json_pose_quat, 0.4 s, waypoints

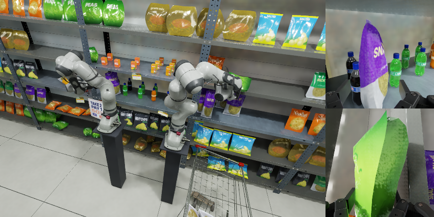R 383 -707 824, 91 -41 -2, -3 -3 -100, 64. L 378 626 568, 84 -53 -14, -53 -85 0, 83. Camera -1075 -414 1415, 81 18 -56, 26 -96 6
{"right": {"position": [0.383, -0.707, 0.824], "rotation": [0.370, -0.398, 0.591, -0.596], "gripper": 0.064}, "left": {"position": [0.378, 0.626, 0.568], "rotation": [0.182, 0.726, -0.207, 0.629], "gripper": 0.083}}

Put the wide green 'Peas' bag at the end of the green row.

{"right": {"position": [0.286, -0.668, 0.868], "rotation": [0.427, -0.467, 0.654, -0.414], "gripper": 0.063}, "left": {"rotation": [0.182, 0.726, -0.207, 0.630], "gripper": 0.084}}
